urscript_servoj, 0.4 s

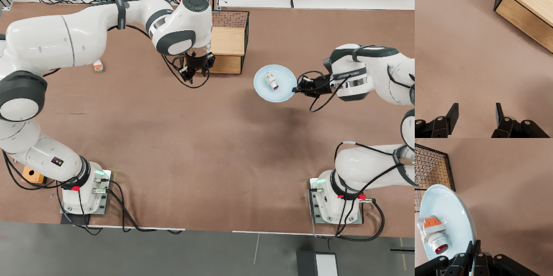R joints 0 -15 12 -163 87 144 -43, 379 -360 155, 25 60 -76, -24 -72 -65, 6. L joints -25 7 -33 -108 8 114 -94, 335 54 299, 3 3 -100, 56 -83 0, 55. Camera -244 -14 1179, 36 2 -93, 4 -100 -1
servoj([0.0029, -0.2683, 0.2109, -2.8505, 1.5158, 2.5198, -0.7506]) # right
rq_move(237) # right
servoj([-0.4374, 0.1286, -0.5748, -1.8917, 0.1344, 1.9828, -1.6493]) # left
rq_move(97) # left

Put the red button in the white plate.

servoj([-0.2328, -0.0942, -0.0198, -2.6991, 1.1308, 2.3384, -0.8254]) # right
rq_move(255) # right
servoj([-0.4297, 0.1252, -0.5744, -1.8849, 0.0812, 1.9830, -1.5967]) # left
rq_move(95) # left
